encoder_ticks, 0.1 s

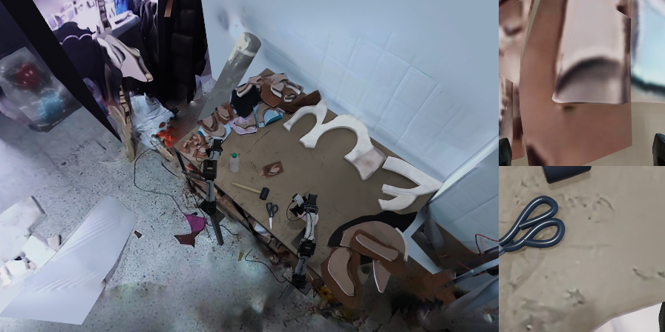R joints 29 117 113 -62 -34 -51, 369 -85 197, 2 65 -76, 100 -4 -1, 98. L joints 35 120 80 -16 -20 -28, 385 738 42, 25 58 -78, 93 -36 3, 84. Camera -509 -392 2525, 35 29 -89, 64 -77 0
2380,3381,3339,1341,1659,1469,98,2446,3411,2960,1865,1825,1726,84

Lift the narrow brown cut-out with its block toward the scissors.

2380,3381,3339,1341,1659,1469,98,2444,3427,2955,1919,1796,1722,84
